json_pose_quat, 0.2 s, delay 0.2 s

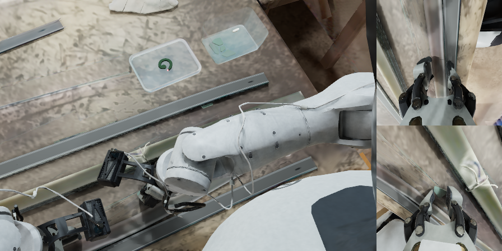R 307 93 12, 20 28 -94, 80 -60 -1, 29. L 234 275 35, 0 -33 -94, -100 0 0, 31. Camera 70 195 859, 37 -27 -89, -39 -91 11
{"right": {"position": [0.307, 0.093, 0.012], "rotation": [0.081, -0.881, -0.440, -0.153], "gripper": 0.029}, "left": {"position": [0.234, 0.275, 0.035], "rotation": [0.120, 0.698, -0.696, 0.118], "gripper": 0.031}}

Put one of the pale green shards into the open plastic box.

{"right": {"position": [0.306, 0.092, 0.041], "rotation": [0.078, -0.881, -0.442, -0.151], "gripper": 0.022}, "left": {"gripper": 0.022}}
